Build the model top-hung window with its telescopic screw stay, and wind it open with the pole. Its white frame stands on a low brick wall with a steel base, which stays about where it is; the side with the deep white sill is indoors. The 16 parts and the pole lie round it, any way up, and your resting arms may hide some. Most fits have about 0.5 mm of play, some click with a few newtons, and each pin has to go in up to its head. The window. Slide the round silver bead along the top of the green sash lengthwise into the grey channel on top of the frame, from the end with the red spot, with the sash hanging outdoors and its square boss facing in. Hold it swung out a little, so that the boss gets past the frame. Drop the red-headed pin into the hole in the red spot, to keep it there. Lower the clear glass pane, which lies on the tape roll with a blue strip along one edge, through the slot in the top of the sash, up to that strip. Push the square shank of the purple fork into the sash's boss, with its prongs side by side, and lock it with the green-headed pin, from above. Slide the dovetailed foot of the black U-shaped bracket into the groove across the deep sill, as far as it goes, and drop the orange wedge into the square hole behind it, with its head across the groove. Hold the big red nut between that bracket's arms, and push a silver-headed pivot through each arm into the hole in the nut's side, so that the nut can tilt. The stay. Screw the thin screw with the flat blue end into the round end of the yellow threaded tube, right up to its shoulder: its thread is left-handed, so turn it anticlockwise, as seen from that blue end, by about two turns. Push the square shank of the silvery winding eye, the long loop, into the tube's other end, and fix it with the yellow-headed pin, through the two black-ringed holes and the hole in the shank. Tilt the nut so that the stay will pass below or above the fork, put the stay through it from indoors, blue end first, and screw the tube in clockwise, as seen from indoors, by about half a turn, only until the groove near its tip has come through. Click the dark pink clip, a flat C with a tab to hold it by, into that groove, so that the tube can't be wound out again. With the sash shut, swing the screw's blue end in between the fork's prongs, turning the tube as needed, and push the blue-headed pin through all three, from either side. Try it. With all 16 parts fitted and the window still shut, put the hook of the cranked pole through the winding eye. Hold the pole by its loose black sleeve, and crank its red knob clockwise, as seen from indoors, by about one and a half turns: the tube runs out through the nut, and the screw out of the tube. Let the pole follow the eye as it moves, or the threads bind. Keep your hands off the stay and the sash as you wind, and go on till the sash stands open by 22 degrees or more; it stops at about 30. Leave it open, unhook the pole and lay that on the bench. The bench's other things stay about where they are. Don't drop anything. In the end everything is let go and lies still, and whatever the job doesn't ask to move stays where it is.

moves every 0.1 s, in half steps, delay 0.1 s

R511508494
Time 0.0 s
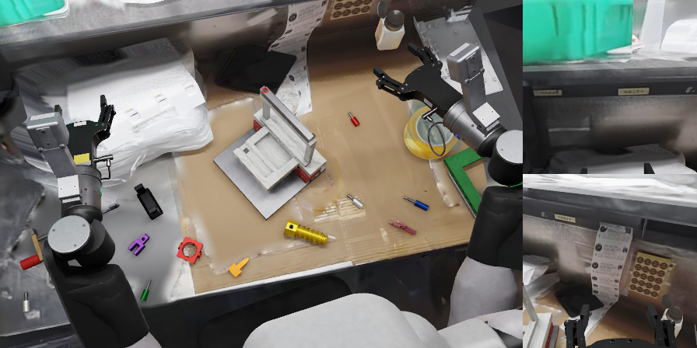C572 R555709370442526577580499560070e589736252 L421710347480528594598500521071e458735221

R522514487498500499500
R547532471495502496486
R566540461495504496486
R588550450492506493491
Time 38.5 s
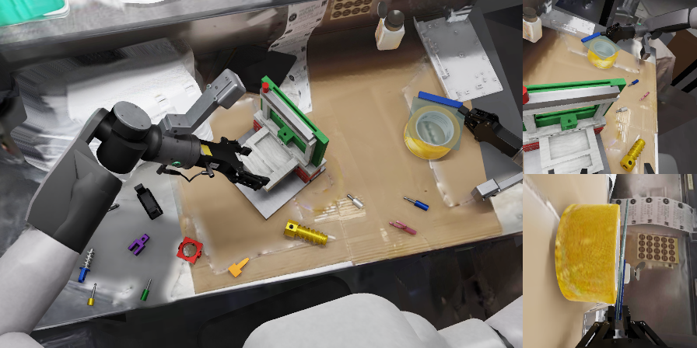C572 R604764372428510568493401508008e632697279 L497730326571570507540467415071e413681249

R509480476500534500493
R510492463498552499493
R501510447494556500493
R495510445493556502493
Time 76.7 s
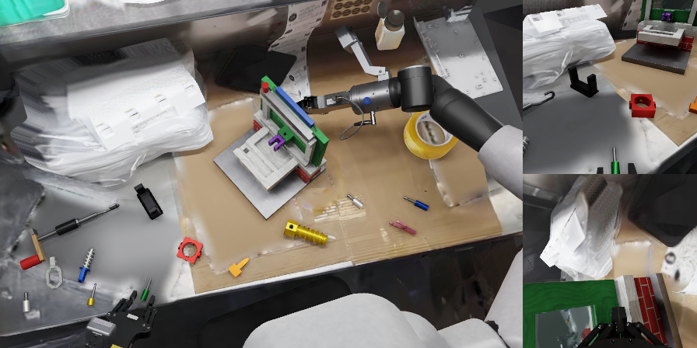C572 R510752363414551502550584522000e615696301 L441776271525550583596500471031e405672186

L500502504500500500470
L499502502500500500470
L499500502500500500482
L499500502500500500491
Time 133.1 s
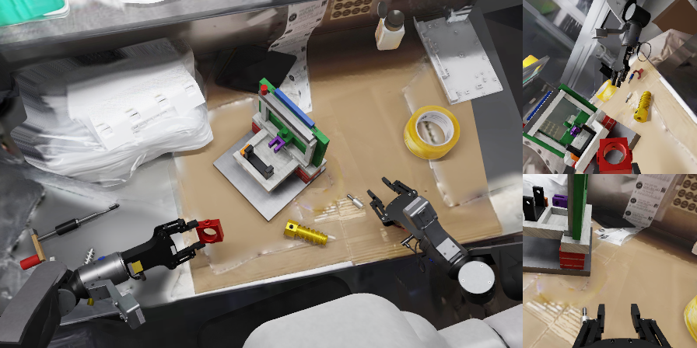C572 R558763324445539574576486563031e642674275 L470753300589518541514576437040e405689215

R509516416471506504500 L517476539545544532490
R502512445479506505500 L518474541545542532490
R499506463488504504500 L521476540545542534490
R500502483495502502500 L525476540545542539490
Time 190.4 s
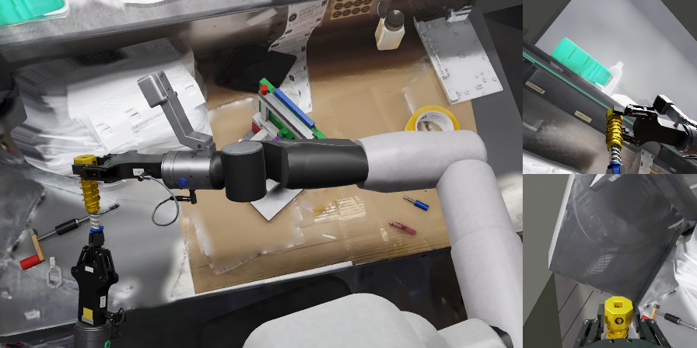C572 R429699315404528508527578556032e571693316 L432715292507464593576441472008e425693164

R497494497 L498496499511548431493
L499498502510546435493
L501500503511548433493
L503500503511548433493e517554528
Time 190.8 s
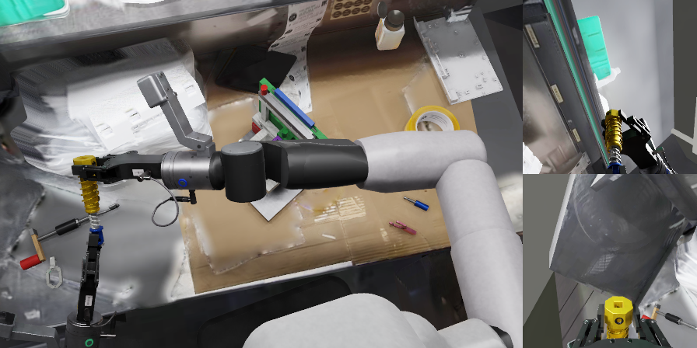C572 R428698314404527508527578557032e571693316 L432714292516453587530419450008e425698167

L505500504509548433493e526558527
L503500503509546431493
L500500504509546431493
L502500505509546433493e530552533
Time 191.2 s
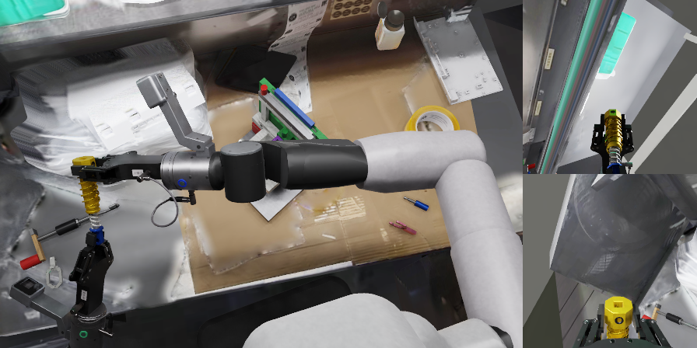C572 R428698314404527508527578557032e571693316 L432714292517437576462425446008e429709174

L503500503508542439493e541554527
L503500503509538443493
L503500503506528457493
L503500503503522469493
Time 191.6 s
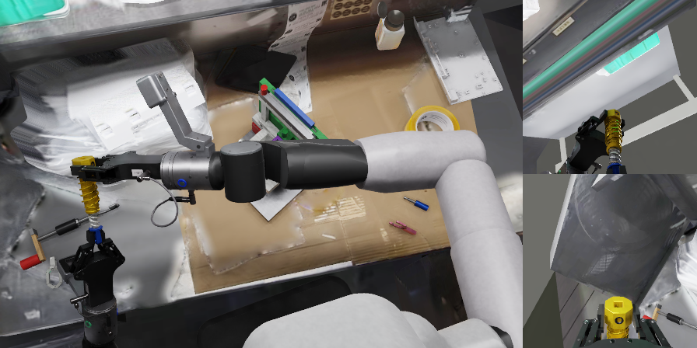C572 R428698314404527508526578556032e571693316 L432714292508427568421453460008e433717180

L504502501502512484493e512512507
Le515510501
hold
hold
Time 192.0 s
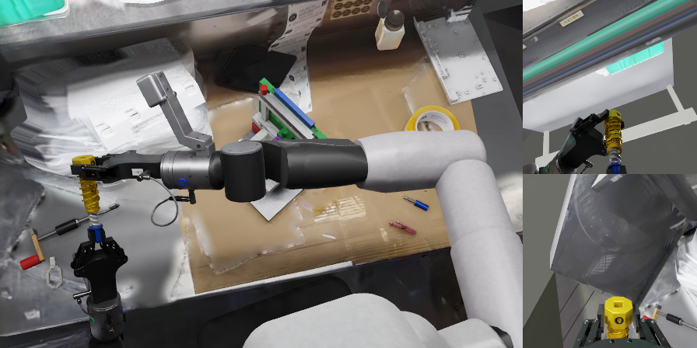C572 R428698314404527508527578556032e571693316 L432714293505426567414463465008e434719181

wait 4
L501500498
L501502496
L501502496
L501502496
hold
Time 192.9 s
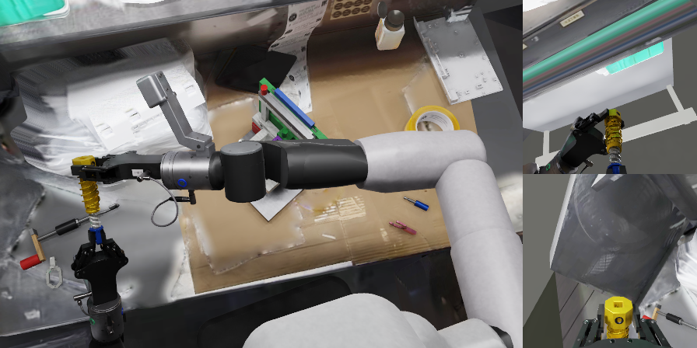C572 R428698314404527508527578557032e571693316 L432714292505426567414463465008e435719181

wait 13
L500502500
L501502498
hold
L501502498
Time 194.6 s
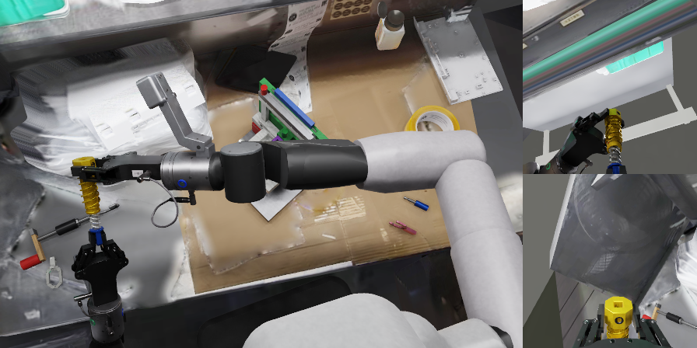C572 R428698314404527508527578557032e571693316 L432714292505426567414463465008e435719181

hold
R500498504
R500498504
R500498504
R500498504
R500498504
R500498504
R501498503
R501498503
R500498504
R500496504
R501496503
R501498503
R500498504
R500496504 L499500502
R501496503 L499500504
R501496503 L499498504
R501496503 L499498504
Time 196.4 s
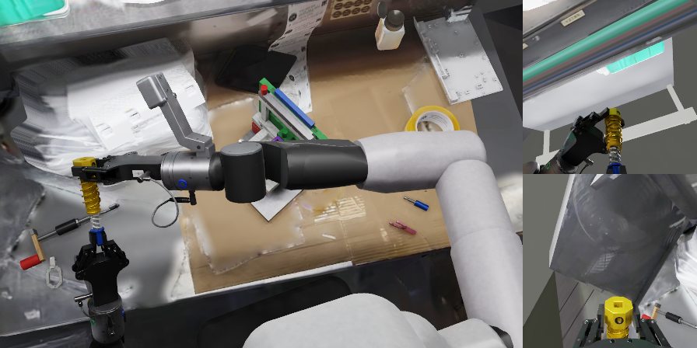C572 R428699314404527508527578556032e571693316 L433715292505426567414463466008e435719181

L499496504
L497496503500500500514
L497498503502500501514
L497498503502498501512e506506500
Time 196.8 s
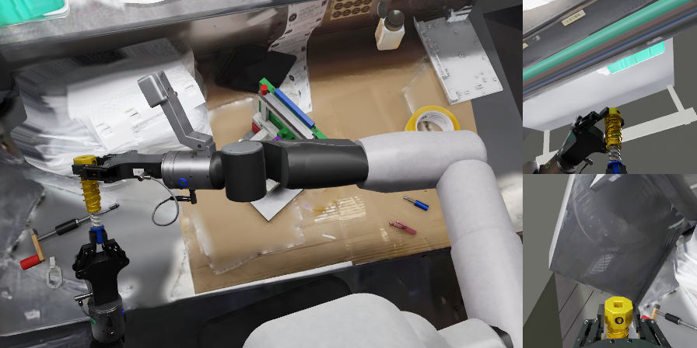C572 R429698315404527509527578556032e572693316 L433714292506426567414463466014e435719181

R497500490 L492498503
R497502490 L493500502
R498502493 L496500500
R498502493 L496500500
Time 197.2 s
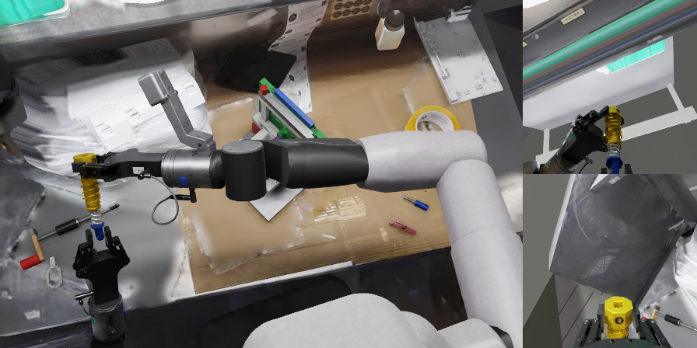C572 R428698315404527509527578556032e572693316 L433714292506425566414463466021e436720181

R498502493 L495506496
R498502493 L493512491
R498502493 L491526479
R498502493 L489534472
R499500502497504501490 L489526483
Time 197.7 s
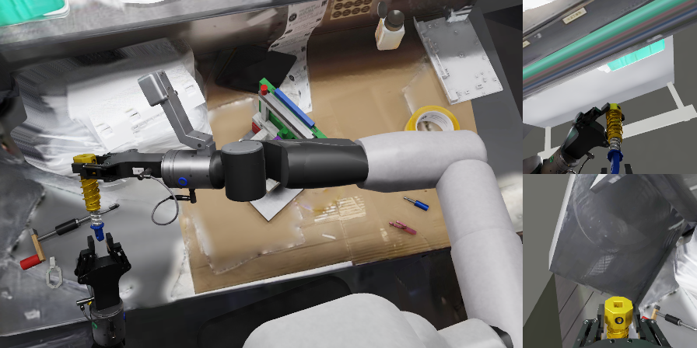C572 R428698315404527509527578556032e571693316 L433716290507425566414463466021e438720180

R499500508496508500490 L491510496
R503502531487524501490 L496502500
R509502549479536505490 L496500500
R523514556471548504490 L496500500
